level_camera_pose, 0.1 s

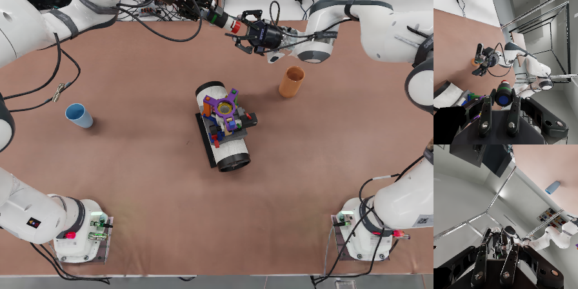R 41 644 648, -95 -32 0, -22 64 -74, 45. L -6 534 577, 86 47 -18, 41 -87 -28, 40. Camera 1038, 0 94 35, 100 0 0
R510661412405468500478564426045 L498634394586547482541413472040

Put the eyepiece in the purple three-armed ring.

R515662411405467498479566428044 L501626389577560478553420472000
